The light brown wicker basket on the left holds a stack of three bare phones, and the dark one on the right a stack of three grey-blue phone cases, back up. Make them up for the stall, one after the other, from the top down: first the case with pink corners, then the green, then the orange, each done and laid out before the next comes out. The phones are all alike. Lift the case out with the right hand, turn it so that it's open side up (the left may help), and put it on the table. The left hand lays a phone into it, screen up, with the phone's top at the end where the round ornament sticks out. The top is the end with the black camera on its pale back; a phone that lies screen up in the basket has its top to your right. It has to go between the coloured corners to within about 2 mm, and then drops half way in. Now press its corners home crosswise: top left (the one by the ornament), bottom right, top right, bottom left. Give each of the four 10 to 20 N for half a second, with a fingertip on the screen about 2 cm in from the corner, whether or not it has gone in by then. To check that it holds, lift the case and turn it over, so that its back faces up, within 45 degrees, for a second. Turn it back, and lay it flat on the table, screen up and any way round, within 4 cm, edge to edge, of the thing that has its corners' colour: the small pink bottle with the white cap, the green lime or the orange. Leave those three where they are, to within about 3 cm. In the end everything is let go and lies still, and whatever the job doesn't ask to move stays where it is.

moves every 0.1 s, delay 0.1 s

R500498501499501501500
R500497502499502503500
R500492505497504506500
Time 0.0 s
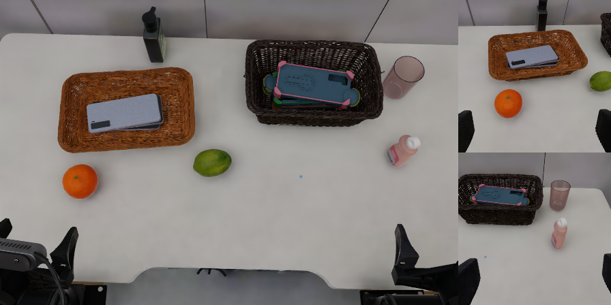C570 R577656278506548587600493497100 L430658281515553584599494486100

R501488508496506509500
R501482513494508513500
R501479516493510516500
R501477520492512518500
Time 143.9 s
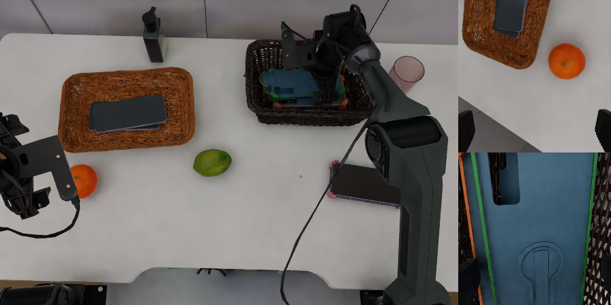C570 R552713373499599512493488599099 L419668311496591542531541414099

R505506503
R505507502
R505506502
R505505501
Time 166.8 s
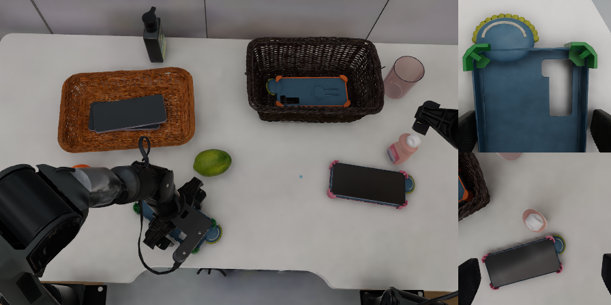C570 R597670323509595530590505457098 L478725293516598488441500420091

L503476501499501499500
L504462503
L504450511500498498500
L502444517501495498500
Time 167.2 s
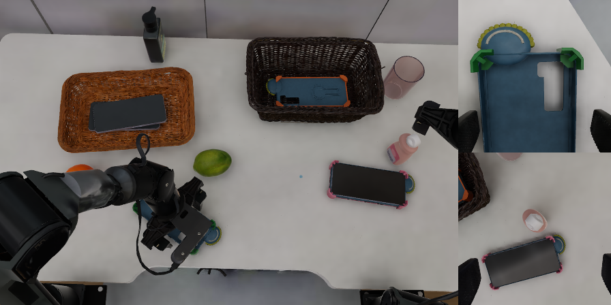C570 R597670323509595530590505457098 L478717292516598486439498421091

L497449529502490499500
L492456539503487500500
L489467546503485499500
L488474547503485499500
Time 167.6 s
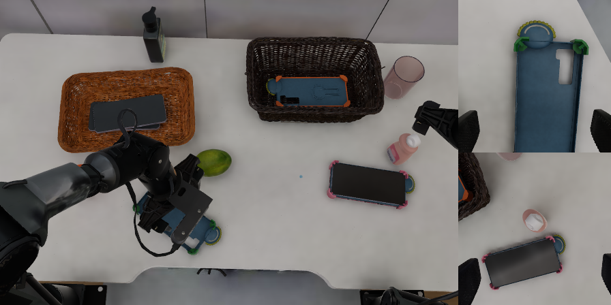C570 R597670323509595530590505457098 L477704302517598489448500415091

L488479545502485499500
L485482544502485499500
L482484543502485499500
L481484542502486499500
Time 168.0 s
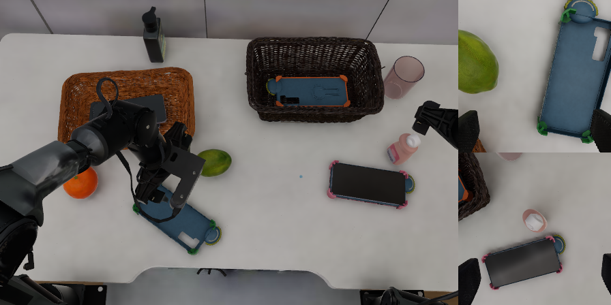C570 R597670323509595530590505457098 L473699315519598494462502408091

L479484541502486499500
L476484541502486500500
L475484539502486500500
L472484538502485500500
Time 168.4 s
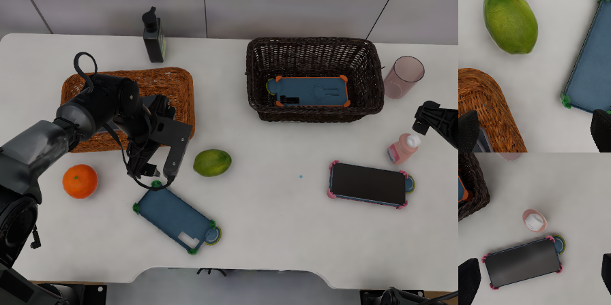C570 R597670323509595530590505457098 L467696328520598498475503403091

L470484537502485500500
L469484536502486500500
L467483534502486500500
L467483532502486500500
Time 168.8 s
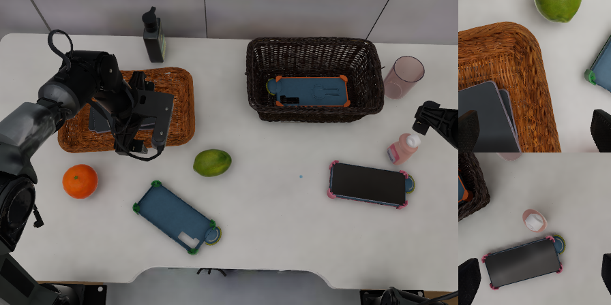C570 R597670323509595530590505457098 L459694339519598502490504401091

L468484528502487500500
L476487521502490500500
L479488517502492500500
L480488516502492500500
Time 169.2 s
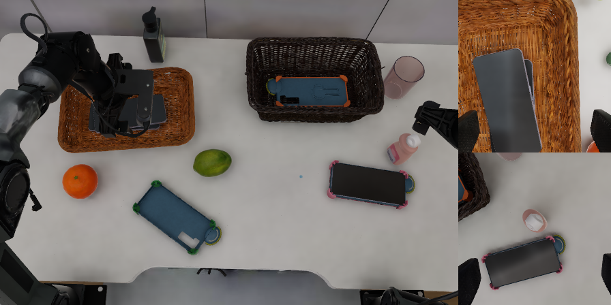C570 R597670323509595530590505457098 L451691346519598505501505400091

L481488515502493500500
L482489514502493500500
L484490512502494500500
L487490510502495500500
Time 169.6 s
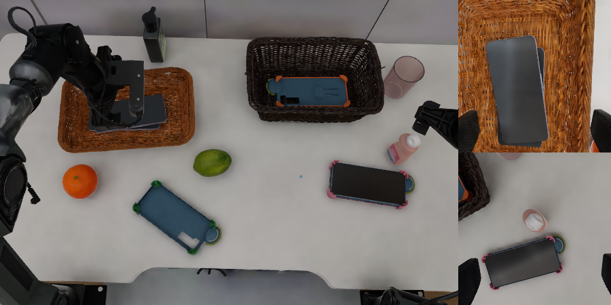C570 R597670323509595530590505457098 L447690349518598507506506400091

L488490509502496500500
L488490509502496500500
L487490509501495500500
L488490509501495500500
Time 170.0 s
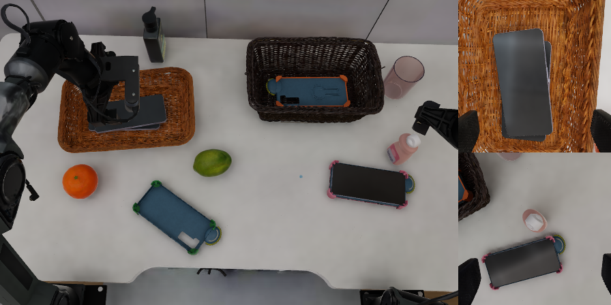C570 R597670323509595530590505457098 L445690351518598508508506401091

L490491507502496500500
L493491505502497500500
L494491505
L495492505
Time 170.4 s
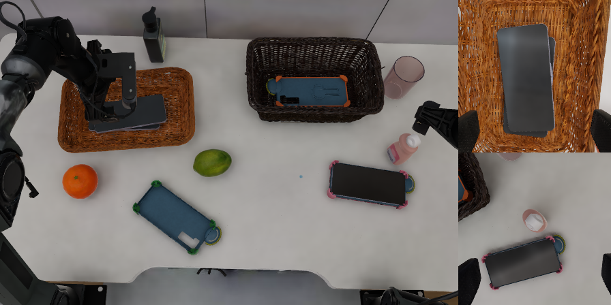C570 R597670323509595530590505457098 L444690352518598508510506401091

L495491505
L495492504
L497494502
L499496501
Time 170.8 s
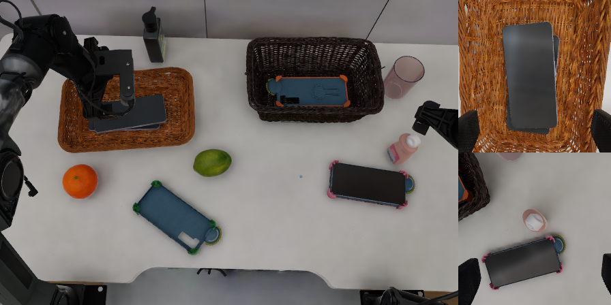C570 R597670323509595530590505457098 L443689353517598509512507401091

L500497500
L500497500
hold
hold
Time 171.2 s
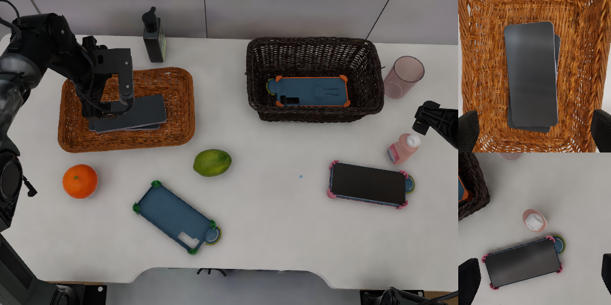C570 R597670323509595530590505457098 L443688353517598509512507401091

hold
hold
L503509503498500500500
L507517506497499500500
L512530508495498500500
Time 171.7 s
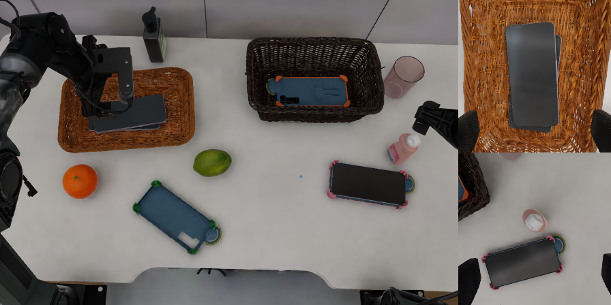C570 R597670323509595530590505457098 L443688354517598509513507401091

L516540508493497501500
L518544510493497501500
L514531509496498501500
L512529508498499500500
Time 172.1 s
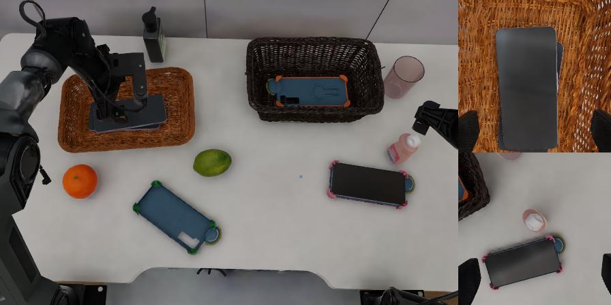C570 R597670323509595530590505457098 L447701355516599500516498401091

L511529507499499500500
L512530507499499501500
L512528506
L511524506499499500500
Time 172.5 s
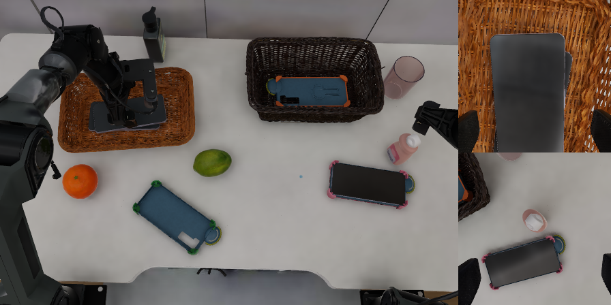C570 R597670323509595530590505457098 L450708356515599498517495402091

L508518505
L506515504
L506514503
L506514503
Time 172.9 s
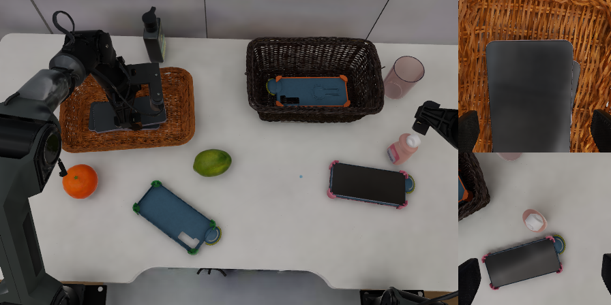C570 R597670323509595530590505457098 L451712357515599497518495402091

L506514502
L506515501
L507515501
L506513500
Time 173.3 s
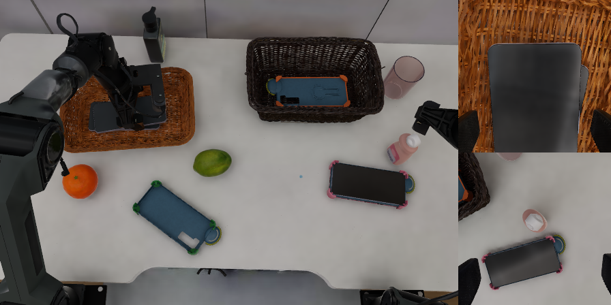C570 R597670323509595530590505457098 L451715358515599498518496402091

L505510499
L505508499
L505507499
L505507499
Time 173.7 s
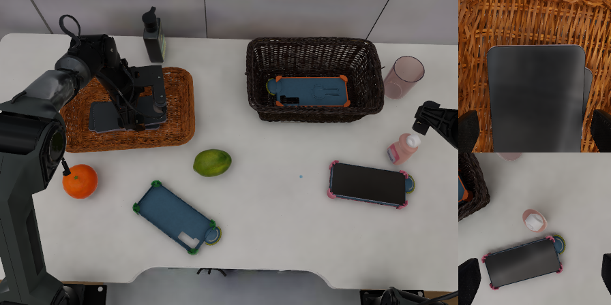C570 R597670323509595530590505457098 L451716358515599498518496402091

L504506498
L503504498
L501502499
hold
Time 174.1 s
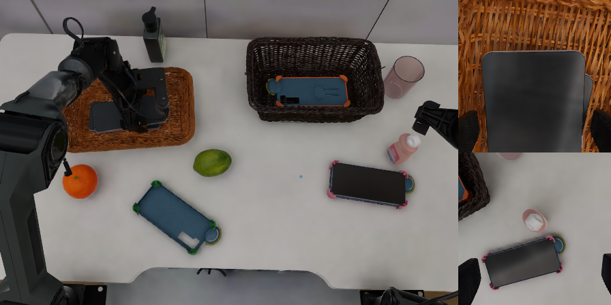C570 R597670323509595530590505457098 L452717357515599498518495402091

hold
hold
L500500500499500500460
L500500500499500500460
L500500500500500500460
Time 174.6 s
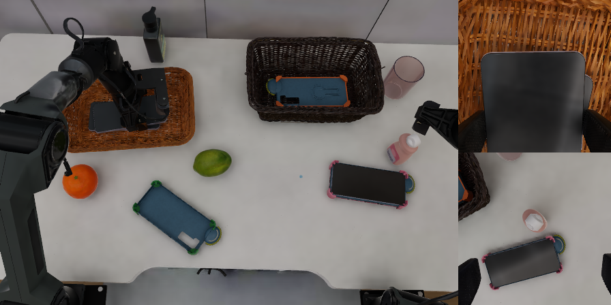C570 R597670323509595530590505457098 L452718357515599498518495402075

L500499501500500500460
L500499501500500500460
L500499501500500500460
L500496501
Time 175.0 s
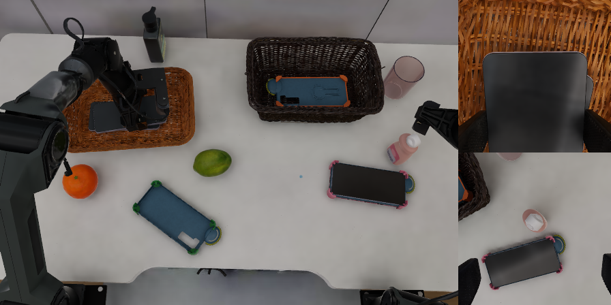C570 R597670323509595530590505457098 L453718358515599498518495402075

L500492501
L500480500
L500468500501500500490
L504456496502502500490
L509448493504504500490
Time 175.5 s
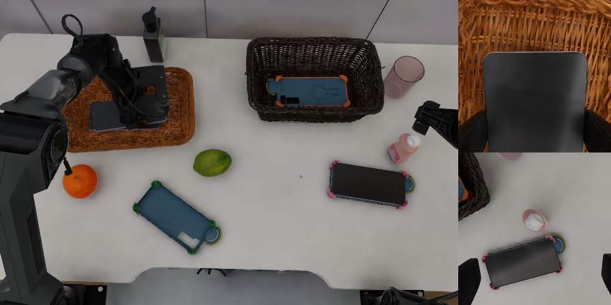C570 R597670323509595530590505457098 L453713357516599497518495402075

L517455484505508499490
L523466475504512499490
L521478475503511500490
L522488471502512500490
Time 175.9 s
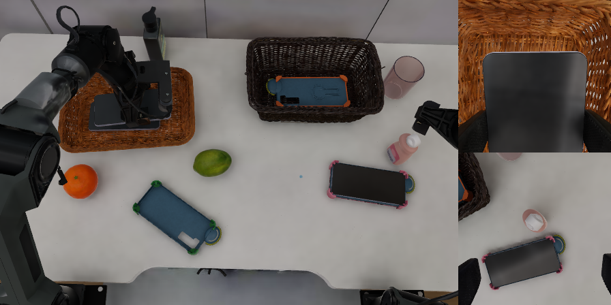C570 R597670323509595530590505457098 L459702351516599499507498400075

L523493469503513499490
L525494467504515499490
L519494479504511499490
L517494478504511498490
